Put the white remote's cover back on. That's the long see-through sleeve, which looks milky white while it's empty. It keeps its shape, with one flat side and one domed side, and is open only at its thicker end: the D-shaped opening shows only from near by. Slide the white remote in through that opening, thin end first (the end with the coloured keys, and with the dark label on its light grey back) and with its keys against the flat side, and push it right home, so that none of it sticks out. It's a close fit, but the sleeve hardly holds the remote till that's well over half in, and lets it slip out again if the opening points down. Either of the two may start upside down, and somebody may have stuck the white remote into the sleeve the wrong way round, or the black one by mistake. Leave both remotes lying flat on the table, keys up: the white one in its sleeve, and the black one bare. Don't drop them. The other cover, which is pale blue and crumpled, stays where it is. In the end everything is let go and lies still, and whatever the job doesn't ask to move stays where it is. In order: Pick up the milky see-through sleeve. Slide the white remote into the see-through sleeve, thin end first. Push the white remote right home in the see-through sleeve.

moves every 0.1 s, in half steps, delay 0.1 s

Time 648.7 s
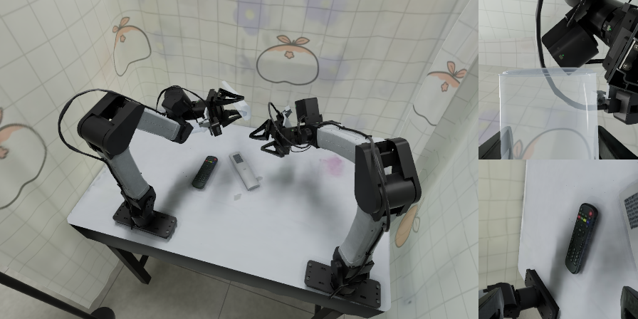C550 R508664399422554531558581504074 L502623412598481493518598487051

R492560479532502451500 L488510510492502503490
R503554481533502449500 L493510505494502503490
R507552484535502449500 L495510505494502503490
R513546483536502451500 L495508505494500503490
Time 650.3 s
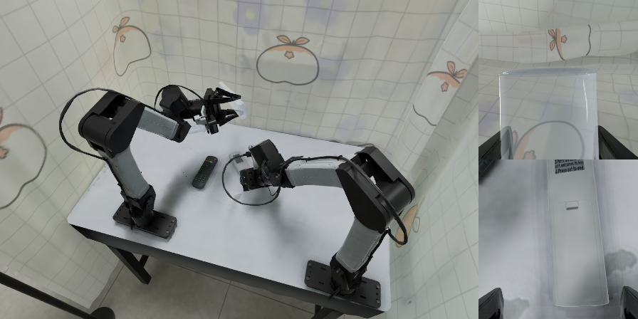C550 R507693385469579553593514533074 L501624414598483494516597483051

R523494492520498478500
R522492496517500483500
R520488500512502490500
R517486503511502494500
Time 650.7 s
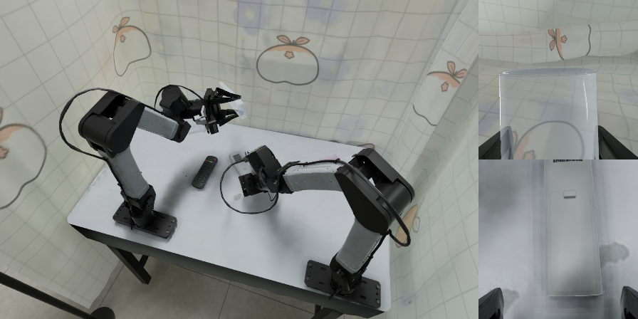C550 R508695383475579556593504536074 L501624414598483494516597483051

R515486503509502496500
R513486502508502499500
R511486502508502499500
R509488502
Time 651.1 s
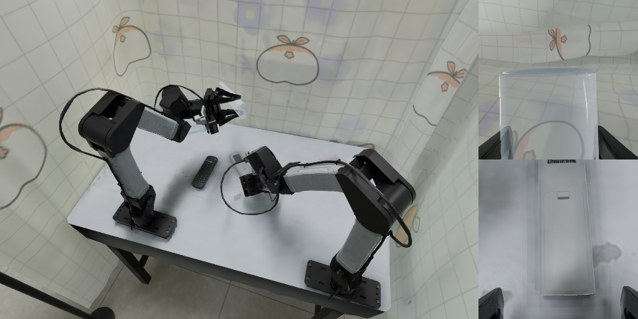C550 R509694384477578558594501535074 L501624414598483494516597483051

R506494501
R504498499
hold
hold
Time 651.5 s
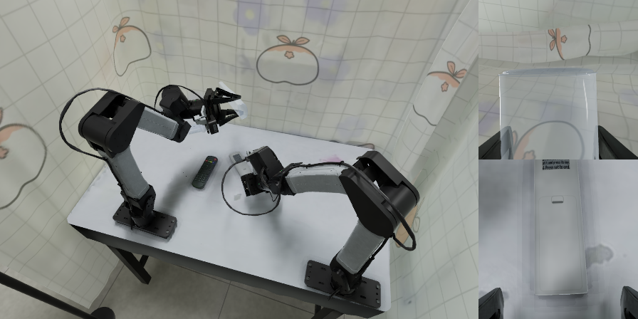C550 R510693384478577560594500535074 L501624414598483494516597483051

hold
R498516509498498500500
R495534519
R497536515
R498554511491496496500
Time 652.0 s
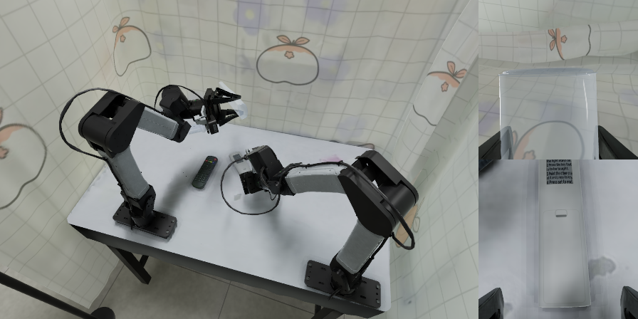C550 R508694386476575562593500536074 L501624414598483494516597483051

R499550514491496498500
R499552516491496498500
R499546514492498499500
R497538515492498499500
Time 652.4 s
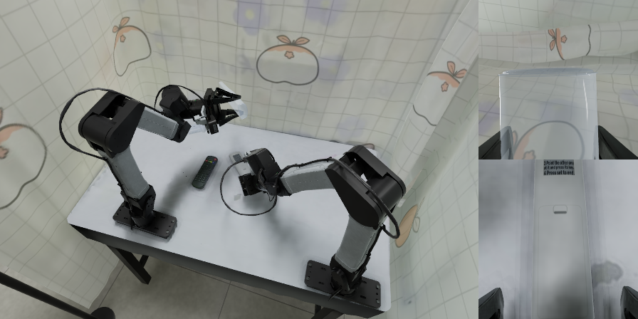C550 R508698388477575562593499537074 L501624414598483494516597483051

R496534513492498499500
R497532517494498501500
R491526520
R493526520
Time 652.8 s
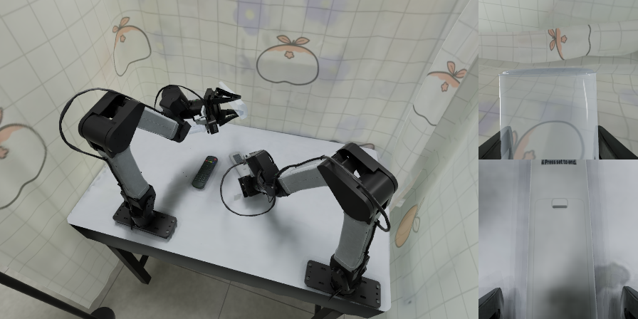C550 R508702389477576561593499537074 L501624414598483494516597483051

R493522516
R495516515
R493510516
R493508516
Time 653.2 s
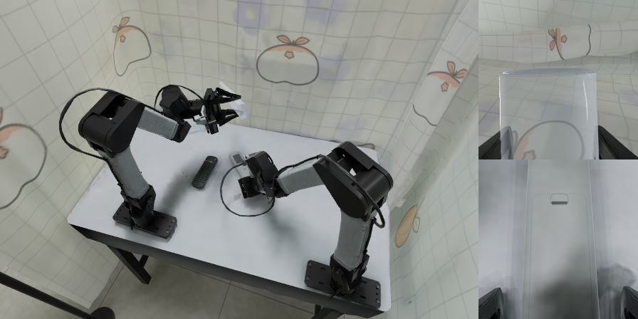C550 R508704389477576560593498538074 L501624414598483494516597483051

R493508516
R493508516
R496506511
R495502507
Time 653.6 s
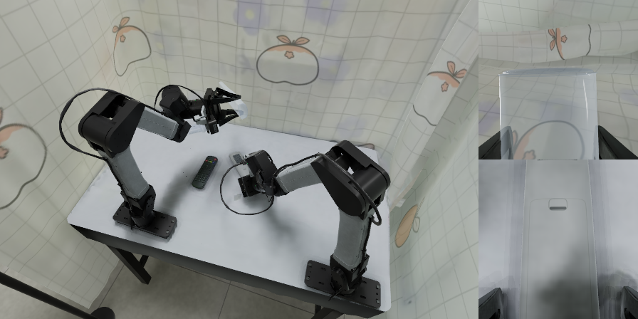C550 R508705391476577560593499537074 L501624414598483494516597483051

R496500503
hold
hold
hold
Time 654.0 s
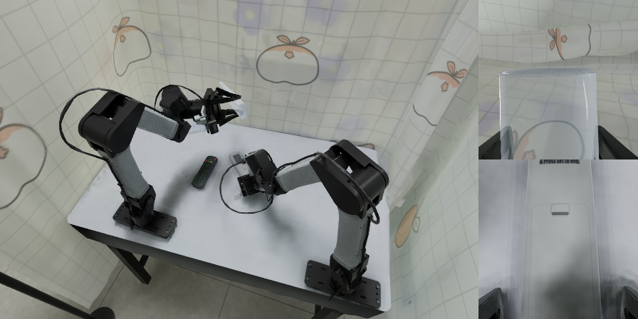C550 R507705391475577559593500538074 L501624414598483494516597483051

R502502500500502500460
R502500500500502500460
R500500500500502500460
R500500500500500500460
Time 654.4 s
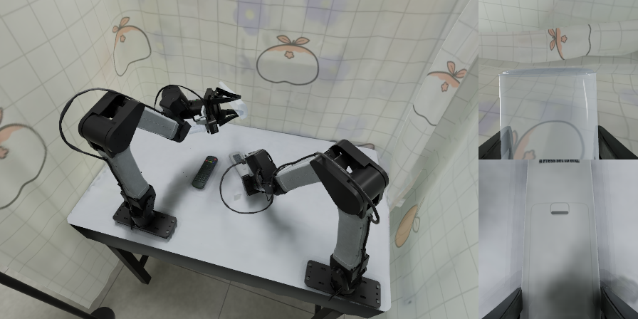C550 R507705391476577559593500538047 L501624414598483494516597483051

R500500500500500500460
R500500500500500500460
R500476500
R500450502498502502490
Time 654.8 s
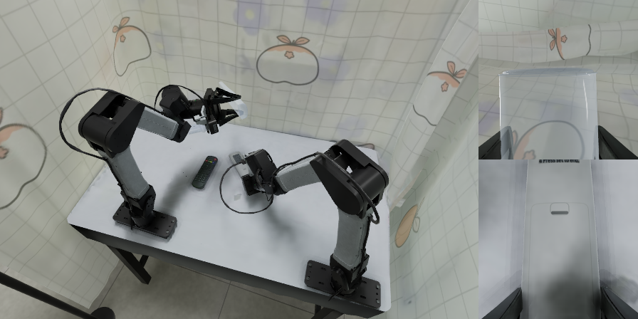C550 R507705391476577559593500538047 L501624414598483494516597483051

R500422500498504511490
R502400502500506522490
R498388509503510538490
R494386511503512548490
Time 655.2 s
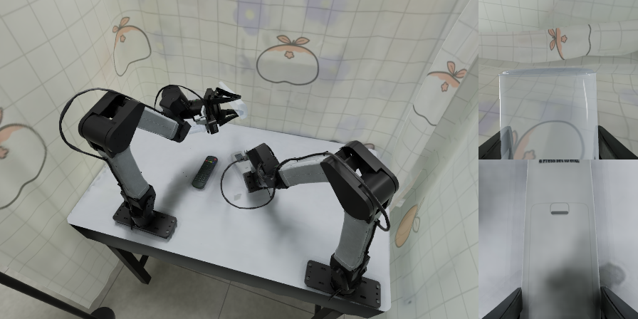C550 R509698390475579555593504536047 L501624414598483494516597483051

R496396503498512553490
R499404492494512556490
R501408484492510556490
R503414475490508557490
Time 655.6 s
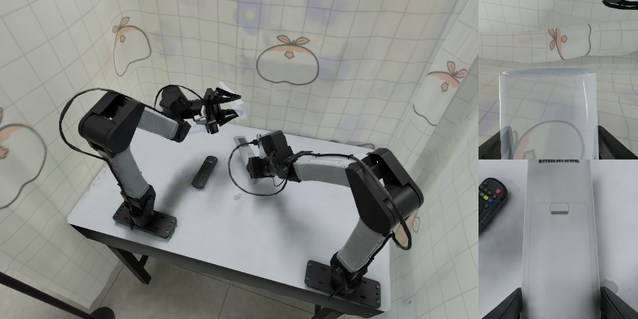C550 R508681393459570559591530528047 L501624414598483494516597483051

R508422466486506556490
R509424462484504556490
R510420457486502556490
R511418451486500557490
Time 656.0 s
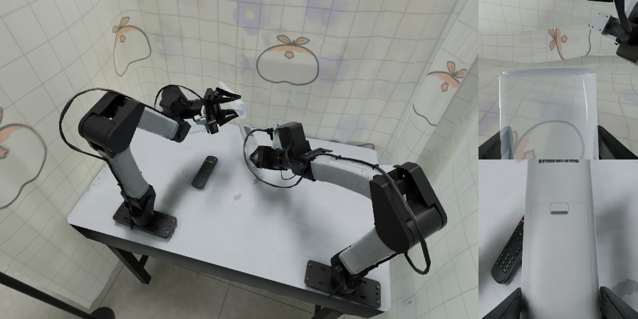C550 R510668391445560558581554521047 L501624414598483494516597483051

R512418445484496558490 L500500498
R511416441484494558490
R510418435484490556490
R511420429486488554490
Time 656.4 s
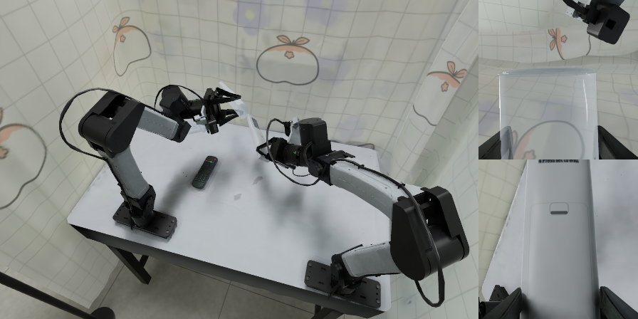C550 R514653385431546556563576516047 L501624414598483494516597483051

R505444440487488541490
R506448436487486537490
R510448431487484537490
R510452433488486535490
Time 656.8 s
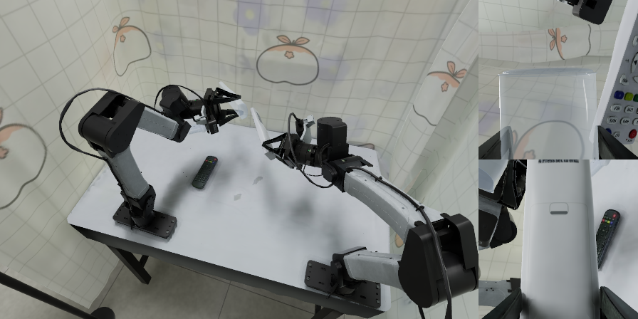C550 R516643379422534553548586515047 L501624414598483494516597483051

R509452425488482535490
R511456419486478535490
R512456421488478533490
R510456411487476531490
